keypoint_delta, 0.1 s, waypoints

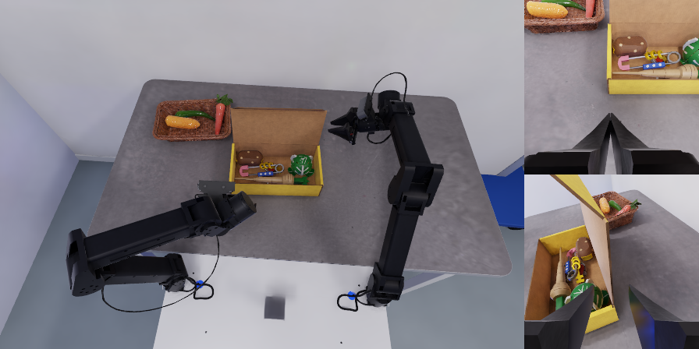R 249 774 637, -85 46 24, 34 14 93, 38. L -90 791 379, 0 71 70, 100 1 -1, 0. Camera 957, 1 86 50, 100 -2 0

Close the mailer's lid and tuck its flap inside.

R500502511497495497498494506 L500499501500502498500502498
